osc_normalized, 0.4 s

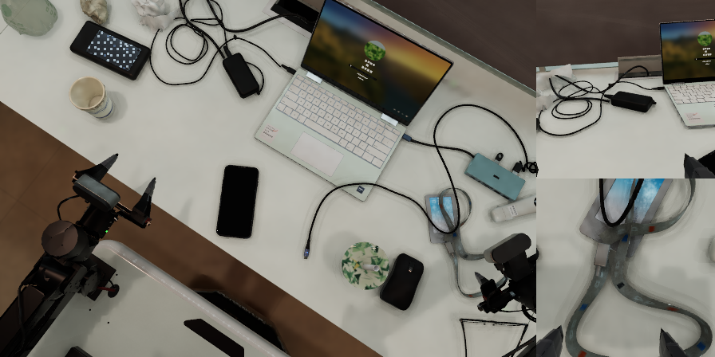R 465 -403 98, 24 41 -88, 87 -49 1, 59. L 244 304 156, 100 1 -3, 1 -100 -5, 88. Camera 208 -34 1007, 19 12 -97, 53 -85 0

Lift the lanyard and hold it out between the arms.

[0.055, -0.020, -0.016, -0.027, 0.049, 0.063, -0.29, 0.000, 0.000, 0.000, 0.000, 0.000, 0.000, -1.00]
